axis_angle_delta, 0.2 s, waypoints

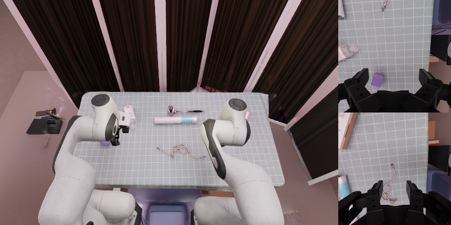R 339 -253 303, 0 2 -100, -100 4 0, 42. L 332 255 312, 2 -1 -100, -100 -1 -2, 85. Camera -106 -22 1259, 53 2 -85, 5 -100 0

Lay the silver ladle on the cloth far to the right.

right position: 5.9 2.2 -2.8; rotation: 0.80 0.30 0.53 3.6; gripper: 4.0
